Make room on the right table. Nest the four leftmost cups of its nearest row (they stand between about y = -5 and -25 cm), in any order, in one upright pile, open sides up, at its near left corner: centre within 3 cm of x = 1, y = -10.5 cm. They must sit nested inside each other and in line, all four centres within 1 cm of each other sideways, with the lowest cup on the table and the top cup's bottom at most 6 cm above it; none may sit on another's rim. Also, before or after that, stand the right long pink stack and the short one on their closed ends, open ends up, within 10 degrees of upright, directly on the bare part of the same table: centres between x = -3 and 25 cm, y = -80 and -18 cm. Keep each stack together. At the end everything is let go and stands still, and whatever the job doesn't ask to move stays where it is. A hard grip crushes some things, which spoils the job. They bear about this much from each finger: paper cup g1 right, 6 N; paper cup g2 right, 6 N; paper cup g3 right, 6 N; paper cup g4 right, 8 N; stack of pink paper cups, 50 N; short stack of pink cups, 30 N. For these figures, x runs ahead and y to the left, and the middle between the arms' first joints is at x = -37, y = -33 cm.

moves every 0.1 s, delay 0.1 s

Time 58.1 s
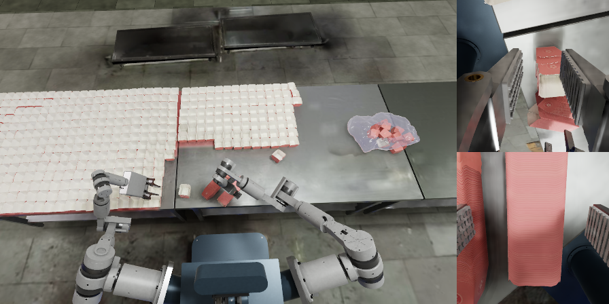C565 R500796335514598515575500434078e553745306 L412776329535593510513485598029e365761287

hold
hold
hold
R501506501500500500491
R501511501500500500491
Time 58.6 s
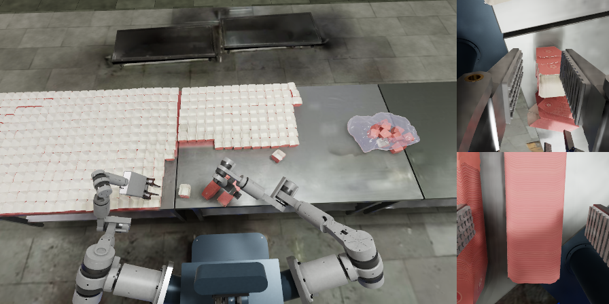C565 R500797335514598515575499434078e553745306 L412776329535593510513485598029e365761287

R502513501500500500493
R502513501e513497511
R503513501e514494515
R505512504
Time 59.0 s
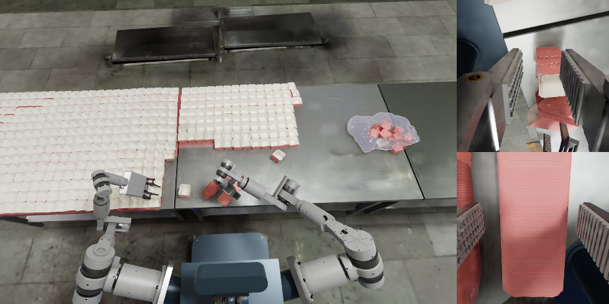C565 R501802335514598515575499434068e556745307 L412776329535593510513485598029e365761287

R503512502
R502512502
R502508501e508494510
R502507500e509492512
